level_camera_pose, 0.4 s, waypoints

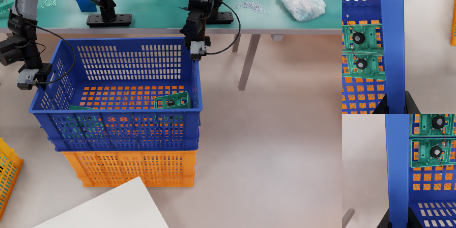R 96 747 876, 0 98 -17, -100 1 0, 12. L -515 748 725, -3 98 -21, -100 -3 1, 12. Camera 704, -1 79 62, 100 2 0
R524687469500598483400501500012 L371687431497598479400497501012

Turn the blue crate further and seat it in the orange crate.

R525689471501599485400501500000 L372689432499598482400499501000
